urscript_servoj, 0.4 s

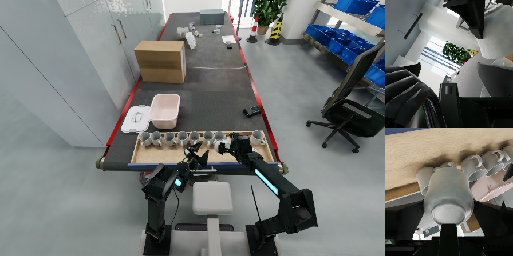R joints 13 88 57 -9 -11 21, 416 -115 198, 68 35 -64, -11 92 38, 75. L joints -26 111 33 90 12 -116, 394 9 233, 77 -61 19, -12 -43 -89, 85. Camera -66 53 959, 64 3 -77, 1 -100 -3
servoj([0.2276, 1.5423, 0.9980, -0.1641, -0.1877, 0.3603]) # right
rq_move(37) # right
servoj([-0.4501, 1.9420, 0.5760, 1.5659, 0.2137, -2.0332]) # left
rq_move(8) # left

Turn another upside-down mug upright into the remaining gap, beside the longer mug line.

servoj([0.2865, 1.5669, 0.7934, 0.5575, -0.4210, 0.3345]) # right
rq_move(157) # right
servoj([-0.4793, 1.9124, 0.5401, 1.5669, 0.1786, -2.0172]) # left
rq_move(6) # left
